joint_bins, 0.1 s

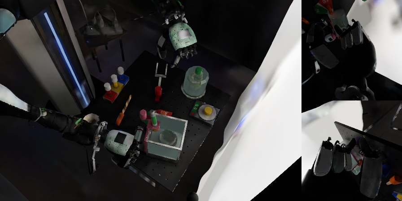R joints -50 -61 66 -149 -50 78, 517 -234 24, 26 36 -90, -88 -30 -38, 11, tips 42 91 66, 44 54 71, 24 75 5, 38 75 -8, 53 71 -22. L joints -1 -47 53 19 24 32, 442 127 176, -22 -60 -77, 94 -34 0, 35, tips 21 -104 76, 22 -42 77, 16 -73 12, 32 -74 0, 49 -73 -10. Camera 724 -396 902, -28 41 -87, 82 57 0

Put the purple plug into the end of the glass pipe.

128 128 128 128 128 128 0 128 128 128 128 128 128 128 128 128 128 128 128 128 128 128 128 128 128 128 128 128 112 128 128 128 128 128 128 128 128 128 128 128 128 128 128 128
